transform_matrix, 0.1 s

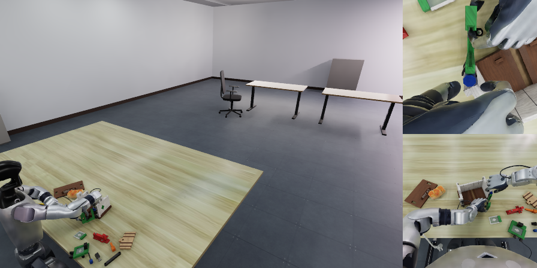R 328 -93 112, -1 -1 -100, 22 97 -1, 24, tips -5 77 133, -2 115 132, -11 81 87, -26 81 86, -39 85 77. L 251 -72 49, -17 -69 -71, 97 -23 -1, 23, tips 3 80 132, 2 117 134, 12 82 88, 27 82 88, 40 85 79. Camera -206 -1270 1109, 76 50 -41, 55 -84 0
right matrix: -0.974 0.225 -0.011 0.328 0.225 0.974 -0.011 -0.093 0.009 -0.013 -1.000 0.112; gripper: 0.024; thumb: -0.005 0.077 0.133; index: -0.002 0.115 0.132; middle: -0.011 0.081 0.087; ring: -0.026 0.081 0.086; little: -0.039 0.085 0.077
left matrix: 0.159 0.973 -0.168 0.251 0.690 -0.231 -0.686 -0.072 -0.706 -0.007 -0.708 0.049; gripper: 0.023; thumb: 0.003 0.080 0.132; index: 0.002 0.117 0.134; middle: 0.012 0.082 0.088; ring: 0.027 0.082 0.088; little: 0.040 0.085 0.079

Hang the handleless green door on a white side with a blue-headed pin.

right matrix: -0.976 0.218 -0.004 0.327 0.218 0.976 -0.003 -0.093 0.003 -0.004 -1.000 0.136; gripper: 0.028; thumb: -0.005 0.078 0.133; index: -0.002 0.114 0.132; middle: -0.011 0.081 0.086
left matrix: 0.159 0.973 -0.170 0.251 0.690 -0.232 -0.685 -0.072 -0.706 -0.008 -0.708 0.049; gripper: 0.000; thumb: 0.003 0.079 0.133; index: 0.002 0.116 0.134
